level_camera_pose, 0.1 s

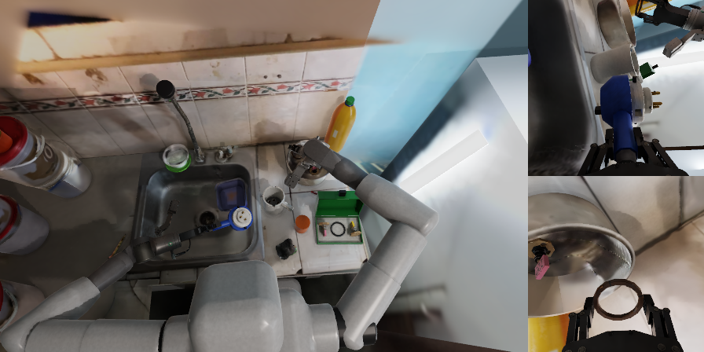R 124 938 576, -11 83 54, -89 -32 31, 59. L -187 964 282, 88 26 40, 34 -93 -12, 24. Camera 1238, -2 89 45, 100 2 0
R531735394489583554411468531059 L453741320588526540534407488024

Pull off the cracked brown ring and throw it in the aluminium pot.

R548740400500582557413472540018 L453741320588526540534407488000
